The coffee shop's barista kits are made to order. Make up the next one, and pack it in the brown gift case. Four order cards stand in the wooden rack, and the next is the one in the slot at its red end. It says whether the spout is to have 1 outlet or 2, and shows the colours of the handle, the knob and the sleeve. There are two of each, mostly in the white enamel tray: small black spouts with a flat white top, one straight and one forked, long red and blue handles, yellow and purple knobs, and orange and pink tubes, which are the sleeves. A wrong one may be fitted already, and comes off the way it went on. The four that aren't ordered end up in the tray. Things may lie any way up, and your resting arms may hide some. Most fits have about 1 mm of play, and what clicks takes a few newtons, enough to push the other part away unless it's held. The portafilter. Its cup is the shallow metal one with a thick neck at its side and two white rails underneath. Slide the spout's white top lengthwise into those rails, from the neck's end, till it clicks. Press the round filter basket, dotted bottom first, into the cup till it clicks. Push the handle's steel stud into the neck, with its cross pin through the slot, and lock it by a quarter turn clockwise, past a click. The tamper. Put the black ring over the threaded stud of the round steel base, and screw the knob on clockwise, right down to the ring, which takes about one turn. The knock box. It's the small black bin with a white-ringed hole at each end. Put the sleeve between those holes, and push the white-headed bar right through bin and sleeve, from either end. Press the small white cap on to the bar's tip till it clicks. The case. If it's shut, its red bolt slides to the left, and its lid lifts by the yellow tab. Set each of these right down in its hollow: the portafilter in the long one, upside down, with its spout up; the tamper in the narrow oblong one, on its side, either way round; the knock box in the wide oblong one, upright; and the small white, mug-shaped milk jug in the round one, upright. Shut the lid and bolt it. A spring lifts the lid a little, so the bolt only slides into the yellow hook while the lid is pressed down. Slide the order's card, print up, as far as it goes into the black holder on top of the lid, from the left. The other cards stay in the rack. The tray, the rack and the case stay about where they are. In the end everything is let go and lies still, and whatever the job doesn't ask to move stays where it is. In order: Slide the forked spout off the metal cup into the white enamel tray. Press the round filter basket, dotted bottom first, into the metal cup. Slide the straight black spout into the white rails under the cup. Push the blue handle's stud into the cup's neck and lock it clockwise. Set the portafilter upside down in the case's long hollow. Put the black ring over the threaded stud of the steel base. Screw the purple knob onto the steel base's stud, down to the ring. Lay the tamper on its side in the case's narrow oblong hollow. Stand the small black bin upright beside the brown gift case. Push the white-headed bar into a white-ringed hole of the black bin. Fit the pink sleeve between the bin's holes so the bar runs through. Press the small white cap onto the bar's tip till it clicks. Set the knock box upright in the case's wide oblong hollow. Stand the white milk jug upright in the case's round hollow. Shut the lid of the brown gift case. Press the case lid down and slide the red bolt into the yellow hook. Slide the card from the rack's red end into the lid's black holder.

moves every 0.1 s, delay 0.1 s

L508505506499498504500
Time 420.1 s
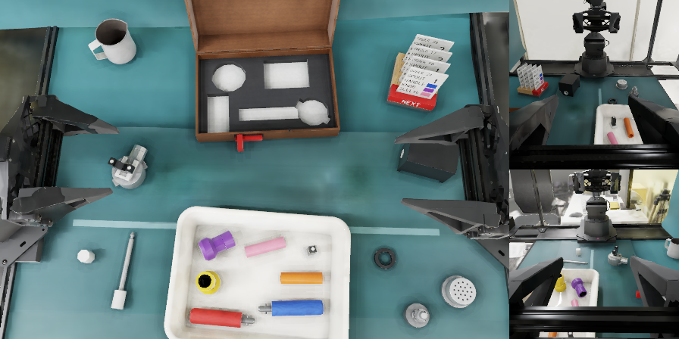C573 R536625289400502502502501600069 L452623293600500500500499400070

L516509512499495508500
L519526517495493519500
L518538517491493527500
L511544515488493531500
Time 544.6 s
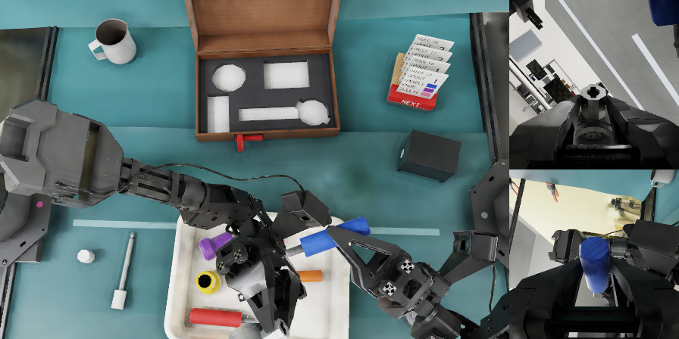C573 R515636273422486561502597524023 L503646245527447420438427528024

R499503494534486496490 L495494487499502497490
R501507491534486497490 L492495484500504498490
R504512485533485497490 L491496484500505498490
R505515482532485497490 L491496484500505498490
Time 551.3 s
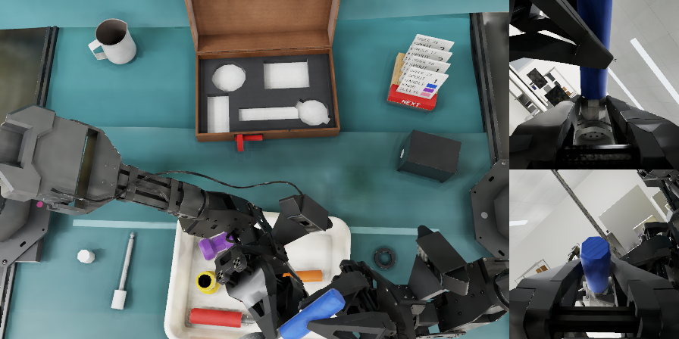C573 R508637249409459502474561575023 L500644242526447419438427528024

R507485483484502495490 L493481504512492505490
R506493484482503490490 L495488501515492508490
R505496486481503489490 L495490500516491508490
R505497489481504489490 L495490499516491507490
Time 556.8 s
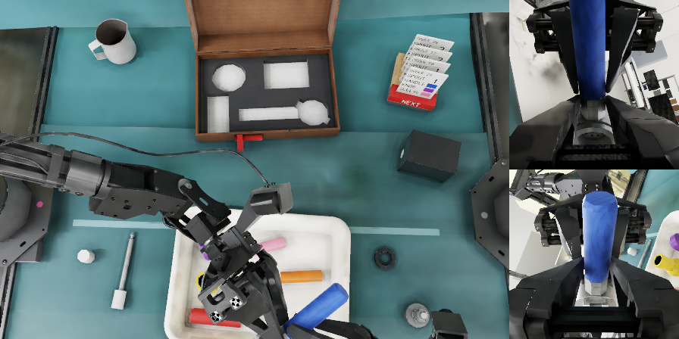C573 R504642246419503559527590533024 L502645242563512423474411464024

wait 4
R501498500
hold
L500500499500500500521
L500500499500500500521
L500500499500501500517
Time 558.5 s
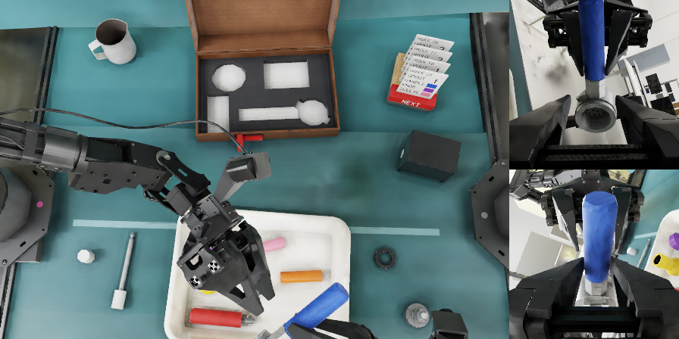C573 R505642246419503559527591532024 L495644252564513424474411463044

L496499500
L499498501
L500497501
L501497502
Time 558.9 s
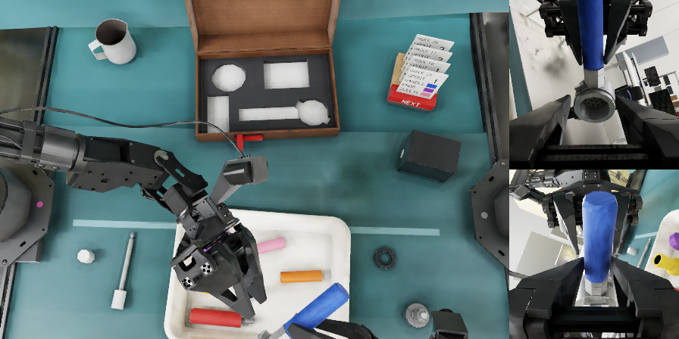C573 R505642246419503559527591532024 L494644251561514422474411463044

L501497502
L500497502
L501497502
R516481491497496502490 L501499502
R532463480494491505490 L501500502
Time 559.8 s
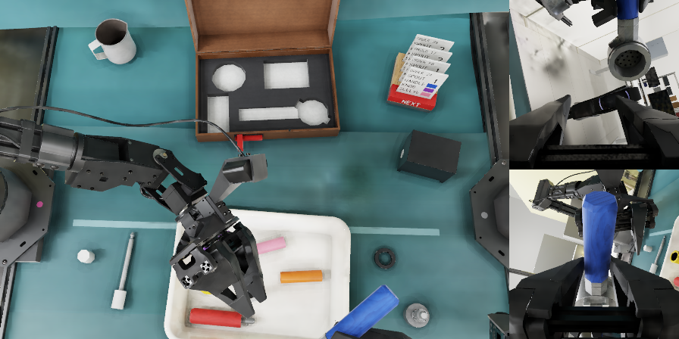C573 R517626248422504563521595521024 L494644252562513422474411464044

R494485555478531512490
R491486552476530515490
R492487547476528517490
R493489544477528518490
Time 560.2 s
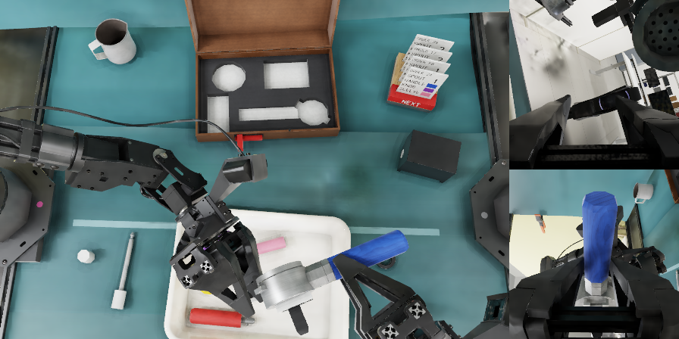C573 R515620267448513584504599488024 L494644252562513423474411464044

R495490543478528519490
R496491542478528519490
R498493541480529519490
R499494540481529520490
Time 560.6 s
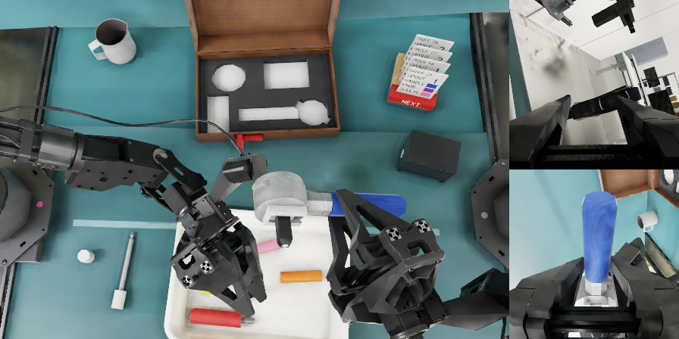C573 R516614282473527593470589466024 L494644252562513423474411464044

R501495538483529520490
R502494537483529521490
R504501521486524516490
R506507506489518512490
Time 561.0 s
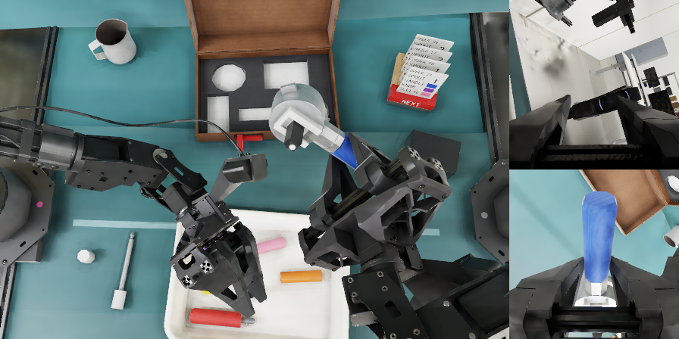C573 R518611295497541591436569466024 L494644252562513423474411464044

R502510497494509506490
R498508496497504502490
R495507498
R494506498
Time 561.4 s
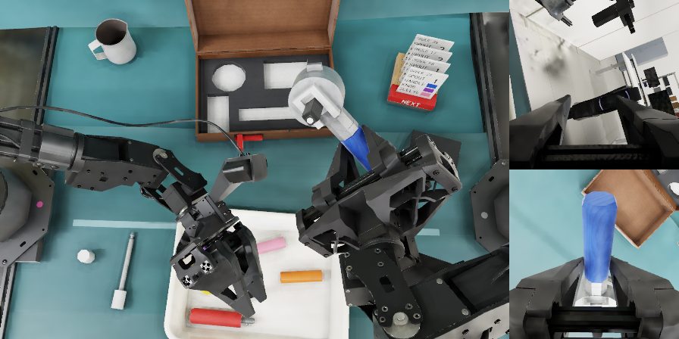C573 R521612294502546589430564469024 L494644252562513423474411464044

R494506498
R494506498
R495505499
R497503500
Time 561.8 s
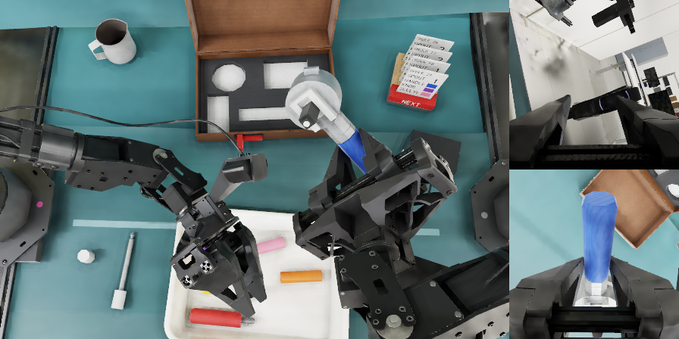C573 R519613294502546589430564468024 L494644252562513423474411464044

R498501500
hold
hold
hold
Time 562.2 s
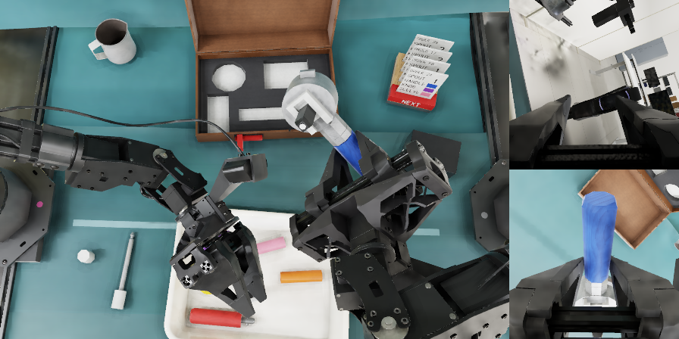C573 R519613294502546589430564468024 L494644252562513423474411464044

R499495515498506503490
R497491530496512507490
R502493539494522513490
R508497540492529517490
R511504535491532519490
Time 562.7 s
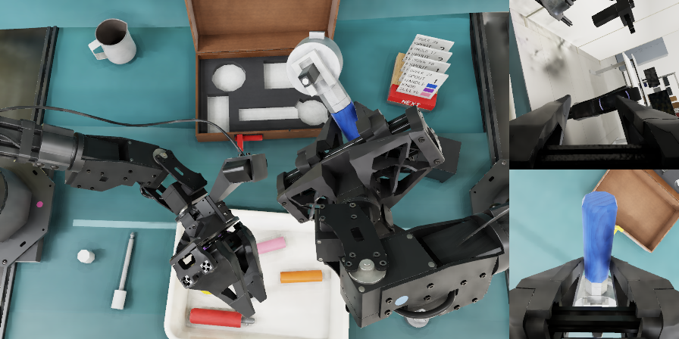C573 R519611305514553583416551482024 L494644252562513423474411464044

R510509533490532519490
R508515531490532518490
R506520529490532518490
R504522527491533518490
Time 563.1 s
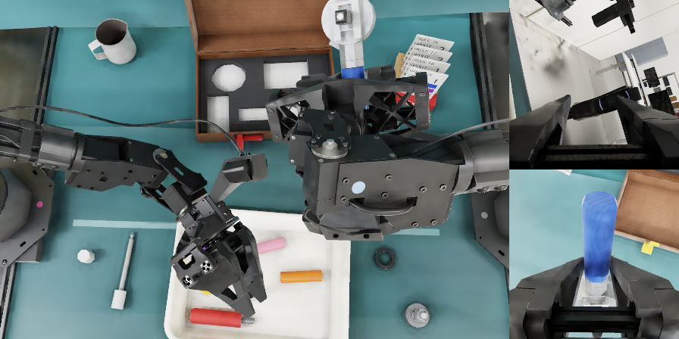C573 R522616316531567567405528515024 L494644252562513423474411464044

R503522526492534519490
R503521526493534518490
R503519525493534518490
R504518524493535517490
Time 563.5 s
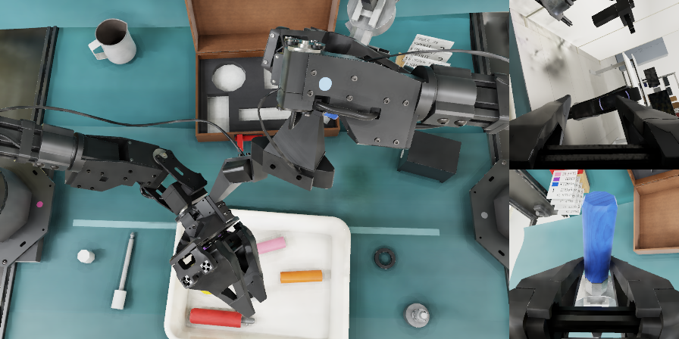C573 R523623326539580546416510554024 L494644252562513423474411464044

R503517523494536516490
R502517524494536514490
R501516524494536514490
R497518524494536513490
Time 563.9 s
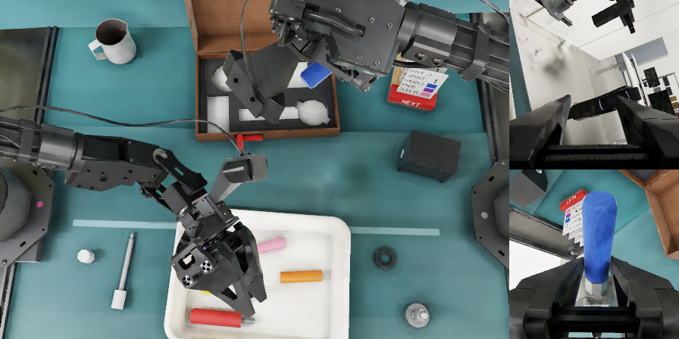C573 R524630335539589523448500586024 L494644252562513423474411464044

R493520524494536511490
R470534512494530509490
R449546500493525508490
R452543489494516505490
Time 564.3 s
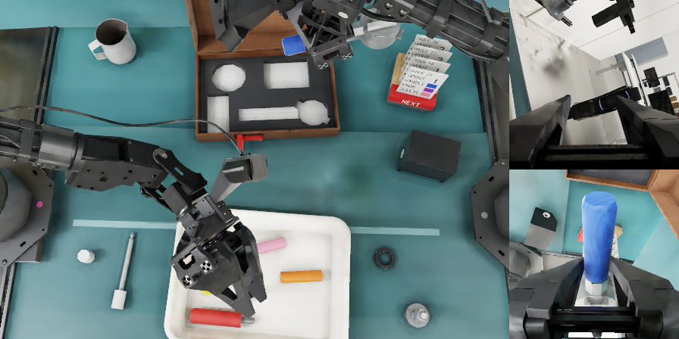C573 R516642342535594503488501599024 L494644252562513423474411464044

R466532484495510503490
R481525487497505502490
R488526490
R492531493
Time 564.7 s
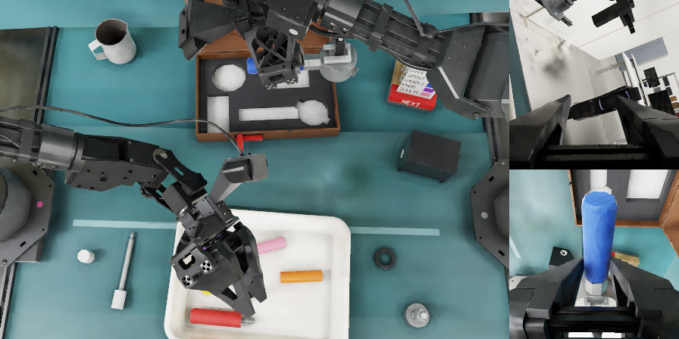C573 R508654340533594497498504600024 L494644252562513423474411464044

R494536494499499500490
R495539493
R496538492
R498539491
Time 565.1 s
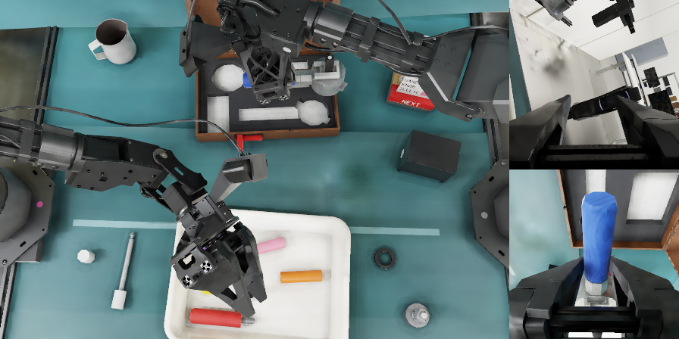C573 R506667340533594497498504600024 L494644252562513423474411464044

R499539490
R499538491
R498536491499500501490
R496529492499500503490
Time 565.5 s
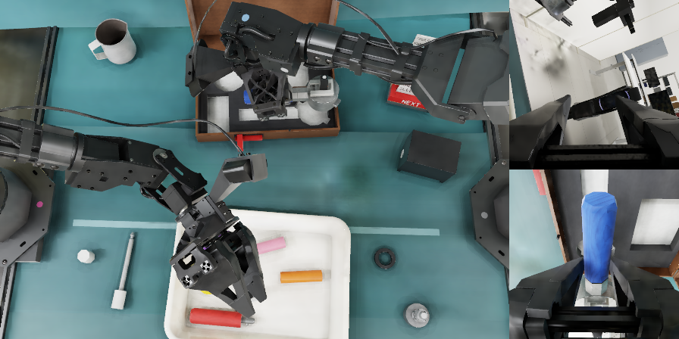C573 R506682340533594497498504600024 L494644252562513423474411464044

R494523493500500504490
R493513494500500504490
R493506494500500504490
R496500493
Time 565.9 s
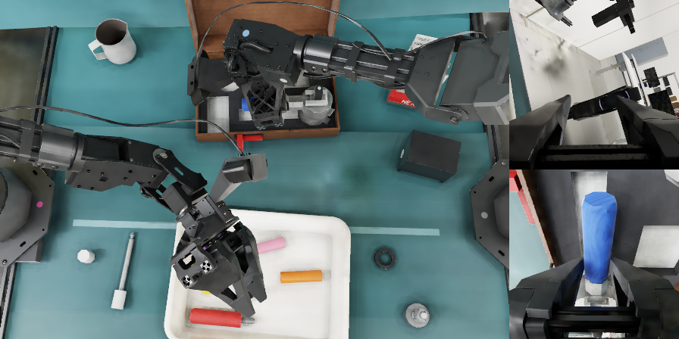C573 R504688340529596498498502600024 L494644252562513423474411464044

R498499492
R498498492
R499497492
R499497492
R499497492
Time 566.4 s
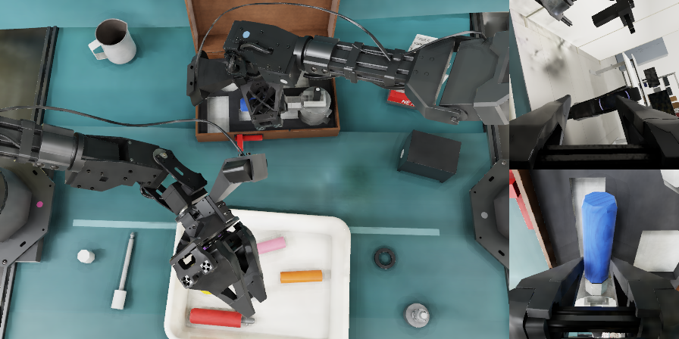C573 R504689340529596498498502600024 L494644252562513423474411464044

R498496494
R498495497
R499495499
R499495500
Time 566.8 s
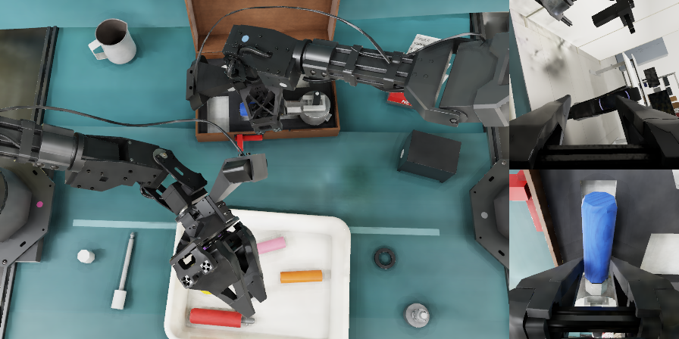C573 R504689338529596497498504600024 L494644252562513423474411464044

R499495500
R499495500
R499496500
hold
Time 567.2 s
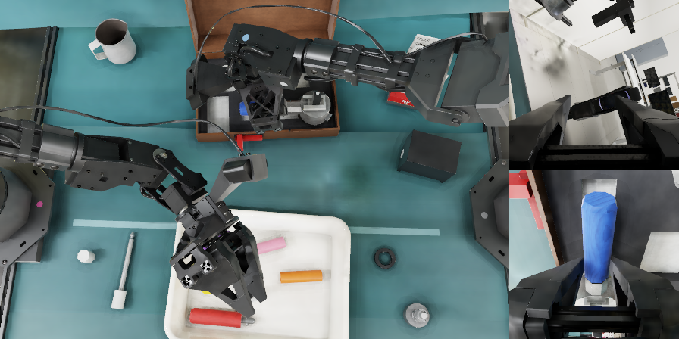C573 R503688338528596498498503600024 L494644252562513423474411464044

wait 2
R500500495500498499490
R502502491501497498490
R501504497503497499490
R500506506506497500490
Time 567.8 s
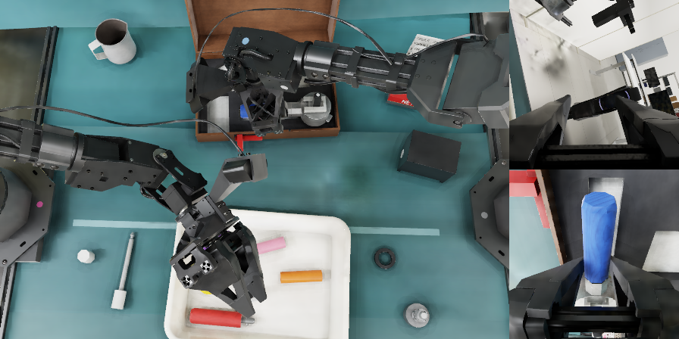C573 R503688336529596499495502600024 L494644252562513423474411464044

R501506509505499500490
R502505507
R502505505
R502506503
